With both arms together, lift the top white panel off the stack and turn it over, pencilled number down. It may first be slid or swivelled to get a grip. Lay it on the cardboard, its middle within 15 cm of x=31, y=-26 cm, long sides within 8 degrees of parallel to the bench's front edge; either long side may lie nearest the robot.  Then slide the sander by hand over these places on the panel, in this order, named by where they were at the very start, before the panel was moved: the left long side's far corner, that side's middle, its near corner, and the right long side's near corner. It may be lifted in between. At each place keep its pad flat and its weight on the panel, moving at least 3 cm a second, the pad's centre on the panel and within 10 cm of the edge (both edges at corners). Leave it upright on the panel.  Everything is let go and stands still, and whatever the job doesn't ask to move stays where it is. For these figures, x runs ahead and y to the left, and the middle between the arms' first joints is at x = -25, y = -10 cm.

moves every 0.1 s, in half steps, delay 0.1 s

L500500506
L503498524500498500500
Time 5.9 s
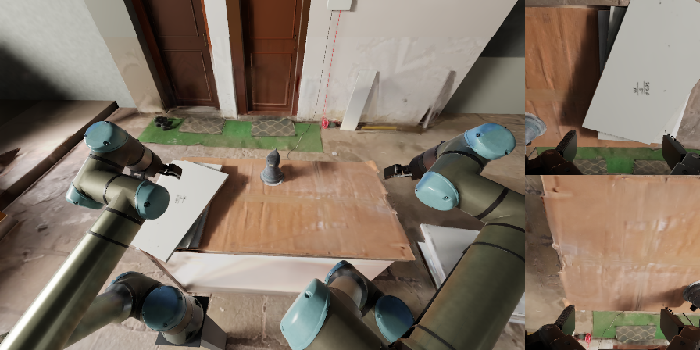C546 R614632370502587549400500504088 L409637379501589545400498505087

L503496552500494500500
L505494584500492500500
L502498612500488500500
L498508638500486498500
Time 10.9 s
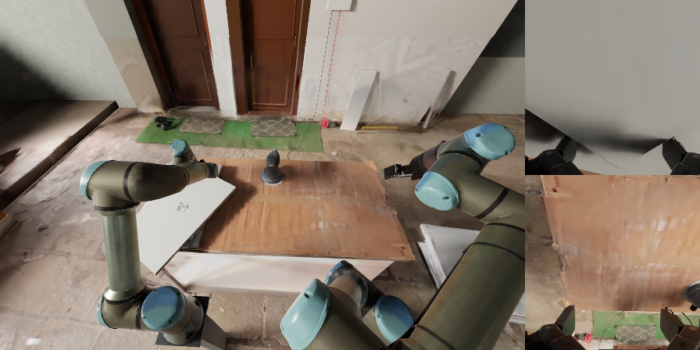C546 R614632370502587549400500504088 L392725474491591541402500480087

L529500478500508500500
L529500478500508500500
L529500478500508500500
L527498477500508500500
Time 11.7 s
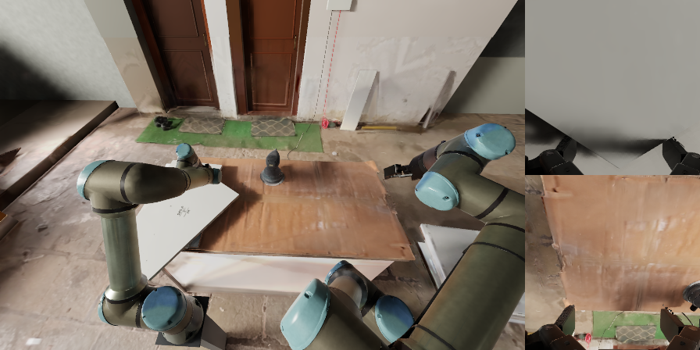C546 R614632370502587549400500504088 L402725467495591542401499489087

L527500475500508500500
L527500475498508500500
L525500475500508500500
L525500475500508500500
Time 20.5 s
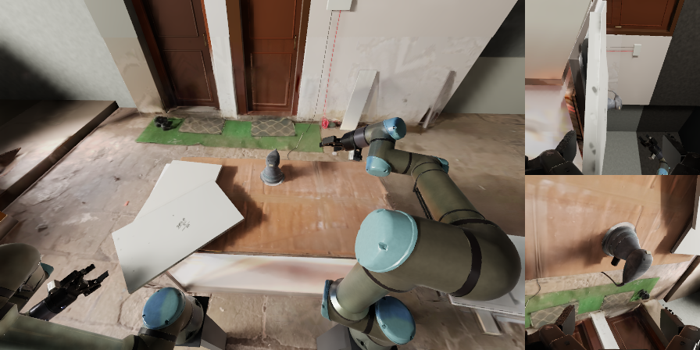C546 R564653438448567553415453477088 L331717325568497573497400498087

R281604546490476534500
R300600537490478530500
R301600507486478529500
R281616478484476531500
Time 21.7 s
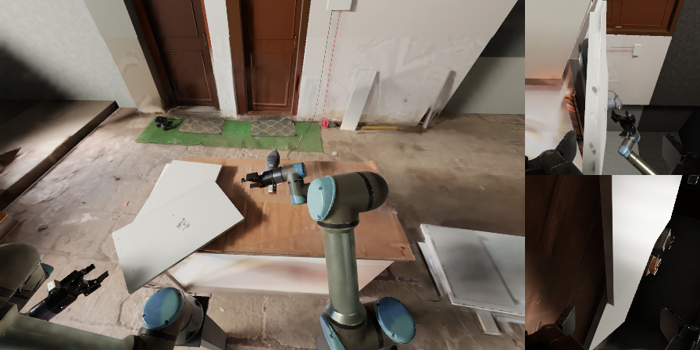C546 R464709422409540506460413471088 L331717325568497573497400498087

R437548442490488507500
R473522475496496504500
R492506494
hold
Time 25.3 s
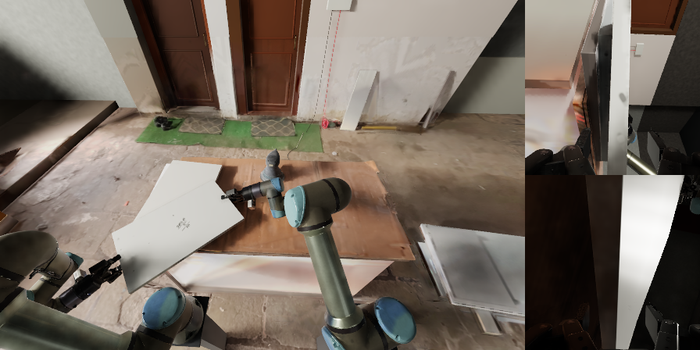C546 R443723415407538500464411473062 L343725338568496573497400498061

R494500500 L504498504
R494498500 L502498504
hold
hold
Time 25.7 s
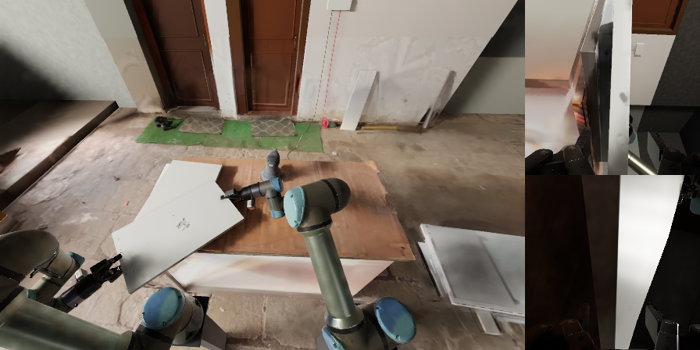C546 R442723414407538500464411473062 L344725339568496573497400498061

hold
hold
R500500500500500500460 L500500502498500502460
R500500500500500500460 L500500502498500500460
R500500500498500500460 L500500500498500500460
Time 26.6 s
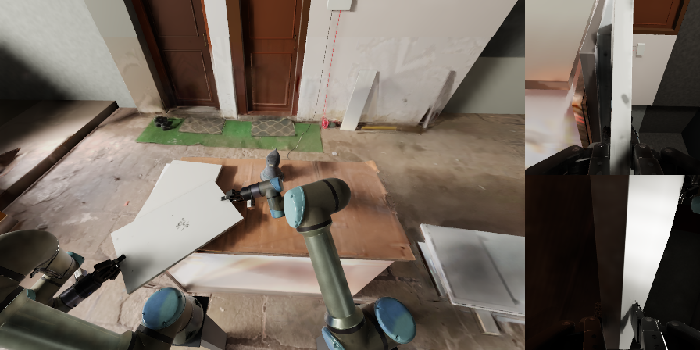C546 R442723415407538500463411474032 L344725339568497573498400499019

L500500500500500500480
R500496498 L500498500500500500480
R500496498
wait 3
R498490500496498508490 L500492500
R496480500491498516490 L502484500
R502468500485498519490 L506468500498500498490
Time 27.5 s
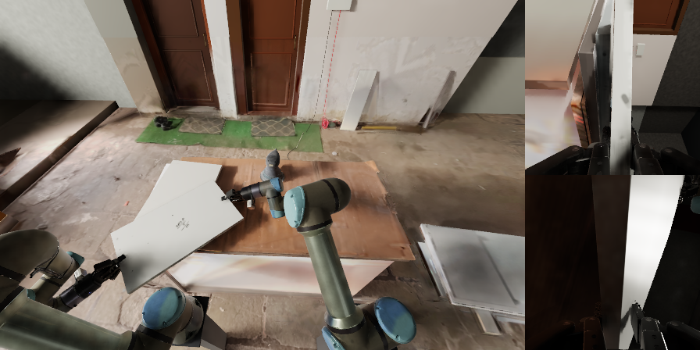C546 R442722415407536499465410474031 L344724339568497573498400498019

R506462498483500517470 L510460501
R518452499477500513471 L522448503492500494490
R528446502475500511472 L530442508488500493490
R544442500470502504473 L543436510481500489490
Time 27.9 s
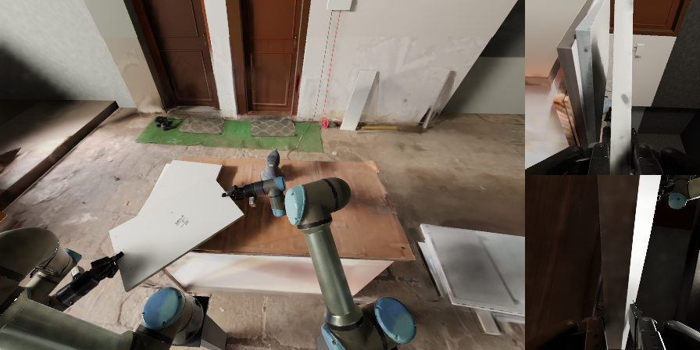C546 R444715415404526496474405485027 L346717339568498574496400501019

R550440501468504502474 L547438513479500487490
R564442500464506496475 L557440517473500482490
R572444498462506490476 L559444523469502480490
R580446494463508486476 L563444527467502480490
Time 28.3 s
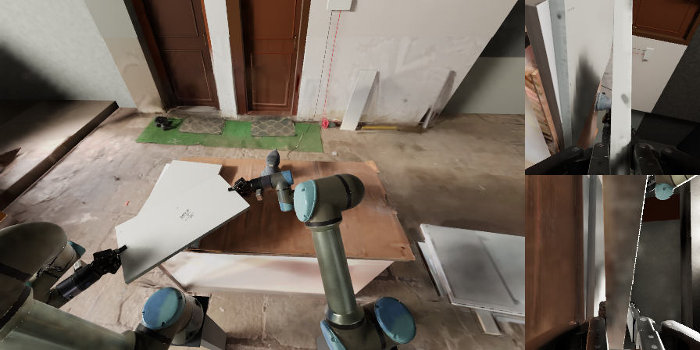C546 R456704416404527493473404509023 L356704342568503573485403518019

R581444492463508484477 L561446527467504480490
R583446491463512486490 L560444529467504480490
R585444489463512486490 L558444533465506480490
R585446489463516488490 L558442535465508482490
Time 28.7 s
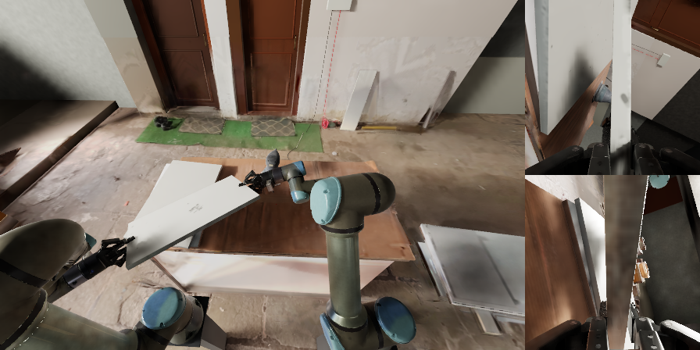C546 R471694414406534493465412533022 L367695348571510570474412539019

R585444487463516486490 L558440537465510484490
R585444483463518488490 L556442539465510484490
R587444481463518488490 L556444541463510484490
R587444479463518488490 L556446543463512486490
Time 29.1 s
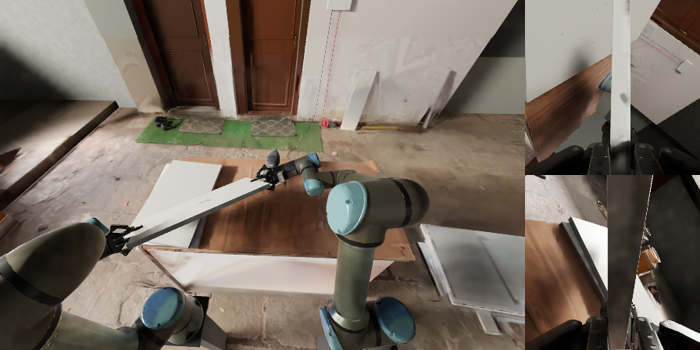C546 R487685412409540494464425556021 L377684354576518562469426559019

R587444479463520488490 L558444543463512488490
R585444479462522490490 L558446545463514488490
R585442477462522490490 L558444547462514490490
R583442477460522492490 L557444549462514490490
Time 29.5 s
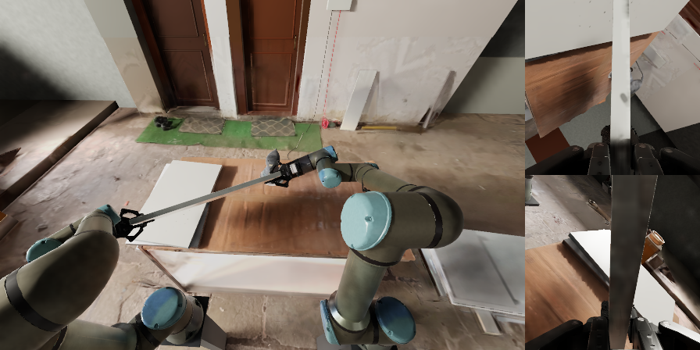C546 R502675408411546496467444576020 L388675362583525550470445578019

R584442475460522492490 L560444547462514492490
R581444476462522492490 L560446547462514492490
R582444474462520490490 L561446549462516494490
R581444476462518492490 L561446549462516496490
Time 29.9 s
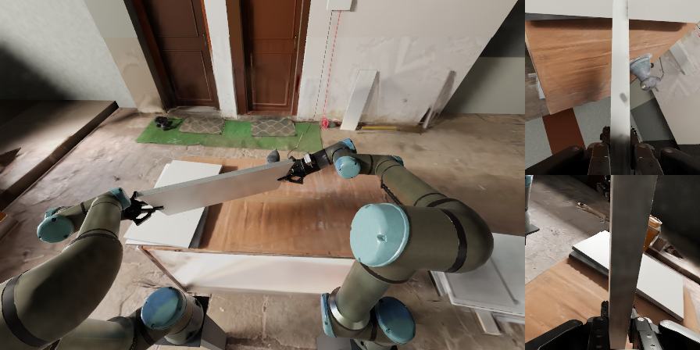C546 R516666404413549496475463589020 L397666370588530537474464590019

R580444474462518492490 L563446550462516496490
R561468481466514494490 L550470539466512498490
R543490486470510496490 L537494528470508498490
R529508492474506499490 L525510519474506499490
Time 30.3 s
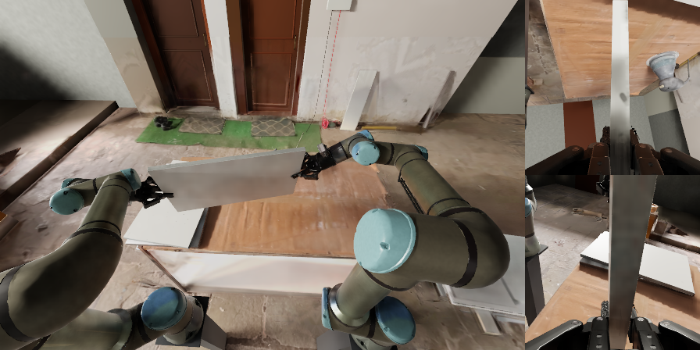C546 R529659399415552492483487598020 L408659378591536521482488598019

R524506493480506499490 L521508517480504499490
R524510493480506497490 L521508515480504499490
R525512491478506497490 L521512515478504499490
R529514492474506497490 L525512517476506499490
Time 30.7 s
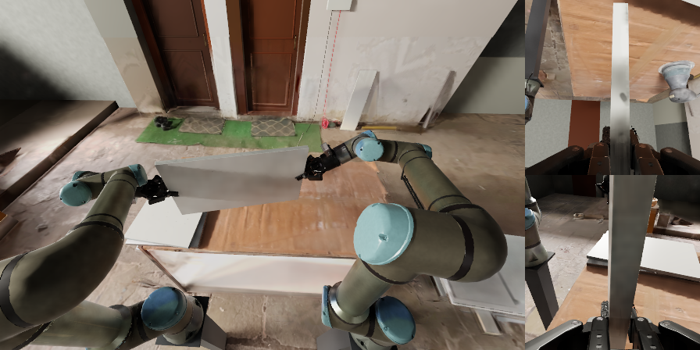C546 R533661398416552489486498599020 L411661380592538514485500599019

R524510493478504499490 L521510517480506499490
R524512493478504499490 L523512515480506501490
R524512493476506499490 L523514517478506501490
R526516493474506499490 L525516517476506501490
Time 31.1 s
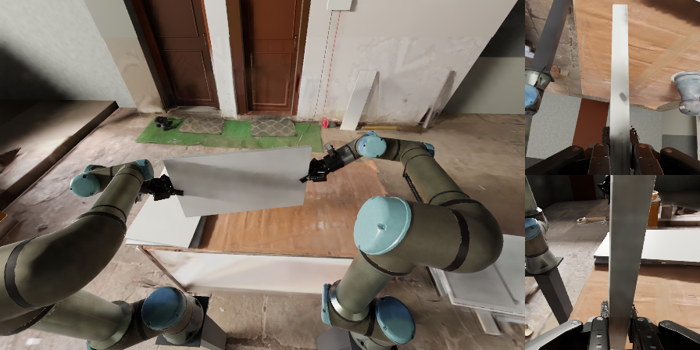C546 R538663397416552484488513599020 L415663382592539505489514598019

R522512495478506499490 L521512517478504499490
R522514493478506499490 L521512515478504501490
R524514493478506499490 L523514515478504501490
R526516493474506501490 L525516515476506501490
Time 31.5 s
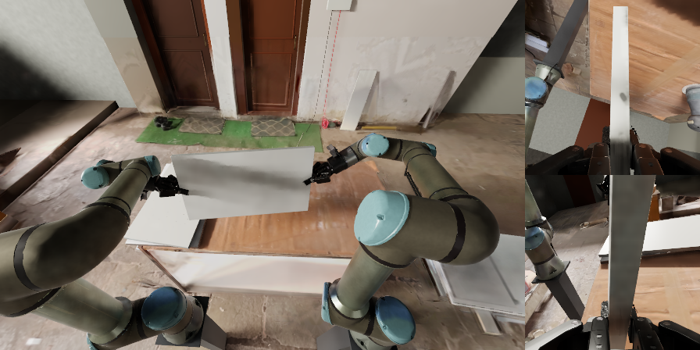C546 R543666395416550479493528596020 L420666385592540496492530595019

R524514495478504501490 L523514513480506501490
R524514495478504499490 L523514513478506501490
R524514495478504499490 L523516513478506501490
R524516493474506499490 L525518515476506501490
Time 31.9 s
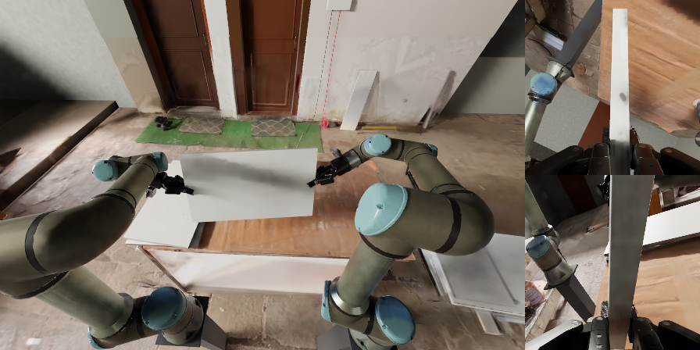C546 R547669394416547474495541591020 L424669387591539487495543590019

R522516495476506501490 L521516513480504501490
R522516495476506501490 L521516513480504503490
R522516495476504501490 L523516513478504503490
R524518495476504501490 L525518515476506503490
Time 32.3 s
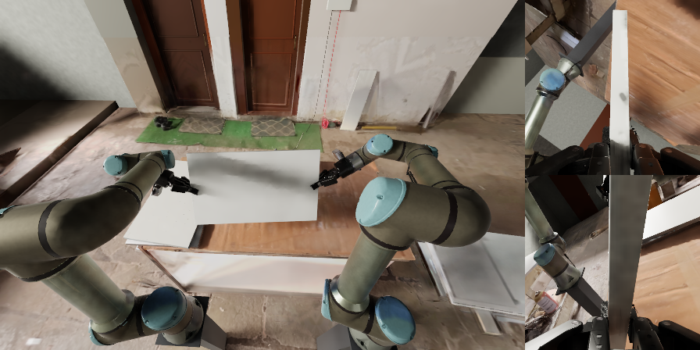C546 R551671393415543471498552585020 L427672389590538480497553585019

R522516495478504501490 L521516513478504501490
R522516497478504501490 L521516511478504501490
R522516497476504501490 L523518511478504501490
R524518497474504501490 L525520511476506503490
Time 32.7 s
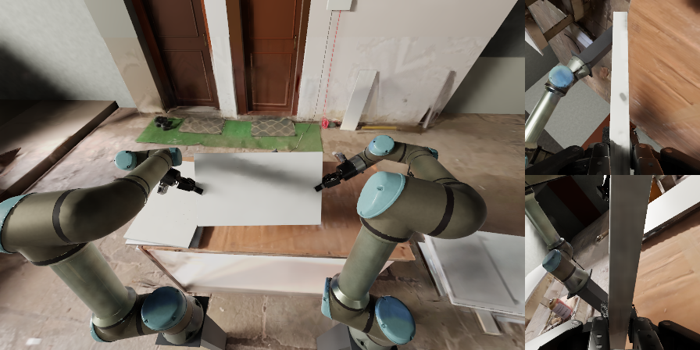C546 R555675392414539466499565576020 L432675391589535471499566575019

R522516497478504501490 L521518511480506503490
R522516497478504501490 L521518511478506503490
R522518497476504501490 L521518511478504501490
R524520497474504501490 L525520511474504501490
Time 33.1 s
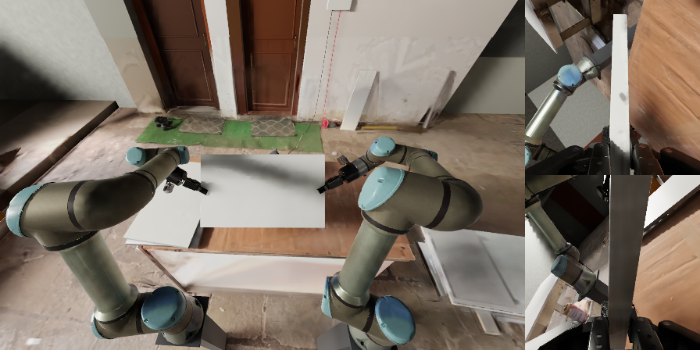C546 R559678392413533463501575566020 L436678393587531463500576565019

R522516499478502501490 L522518509480504501490
R522516499478502501490 L522518509478504503490
R522518499476502501490 L522520509478504503490
R524520497472504500490 L524522509476504503490
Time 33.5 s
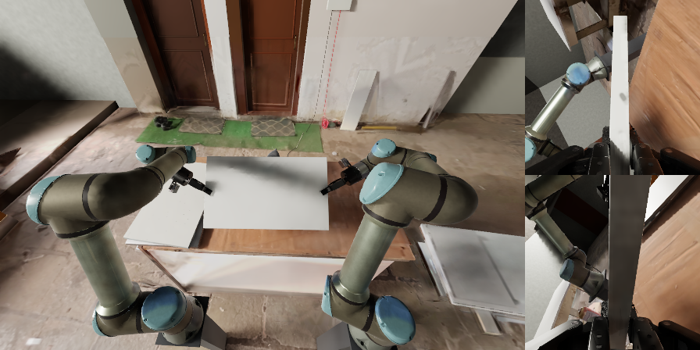C546 R563681392413528460501584555020 L439682394586527456501584554019

R522518499476504501490 L522520509478504501490
R522518499476502501490 L522518507478502501490
R522520501476502503490 L522520509476500501490
R524522501474502503490 L526522507476500501490
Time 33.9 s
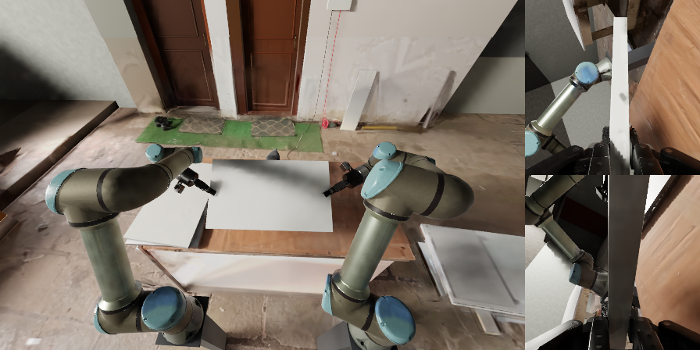C546 R566685391412522458502590544020 L443685395585522452501590543019

R522518499476502503490 L522520509478500501490
R522518501476502501490 L522520507478500501490
R522520501476500501490 L522522507476500501490
R524522501474502501490 L524524507474500501490
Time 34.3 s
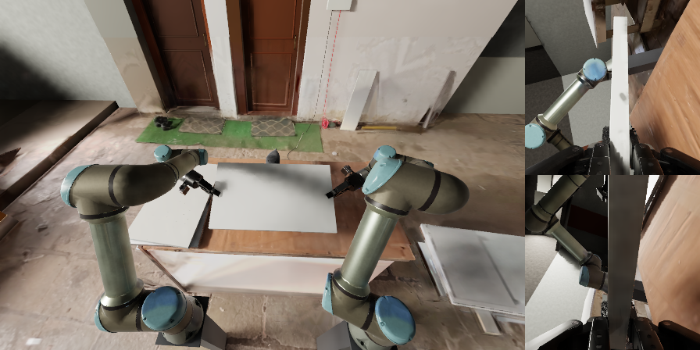C546 R571689392411514456502596528020 L447689396585514449501596527019

R522518501478500501490 L522520507478500501490
R520518501476502501490 L522520507478500501490
R522520503476500501490 L522522505478500503490
R524522501472500500490 L524524505474500503490
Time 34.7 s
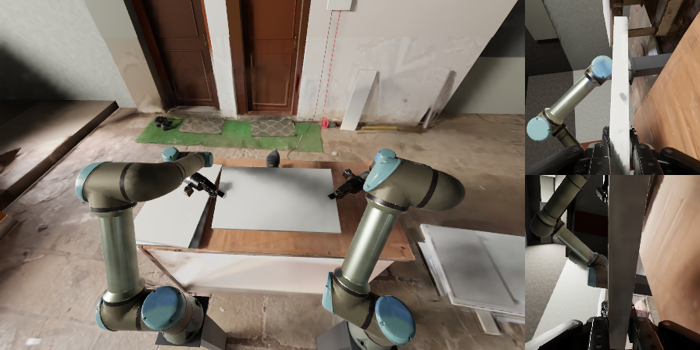C546 R574693392411508455502599514020 L451693397584507447500599513019

R520518503476500501490 L520520505478500503490
R520520501482502495490 L520522505486500505490
R520522503489502489490 L520524505491500512490
R524526503493500486490 L522528505495500516490
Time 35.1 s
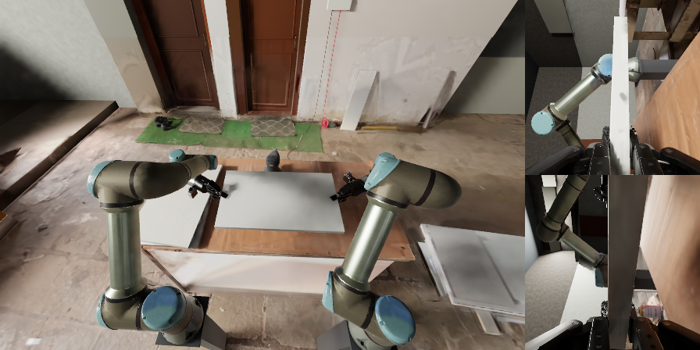C546 R577696393411505454503600504020 L454696398584504446498600503019

R522524503493500488490 L520524505495498516490
R524524503495500488490 L522524505497498514490
R524526503497500486490 L522524503497500514490
R524526501497500486490 L522526503499500514490
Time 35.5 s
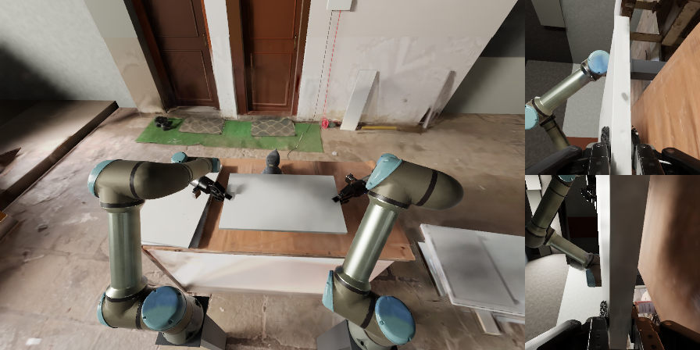C546 R581701393412511454512599501022 L458701399584510446488599500022

R522524501499500486490 L520524503501500514490
R520524501499502486490 L518524503501500514490
R522526501499500486490 L518524503501500514490
R522526501497500486490 L518526503501500514490
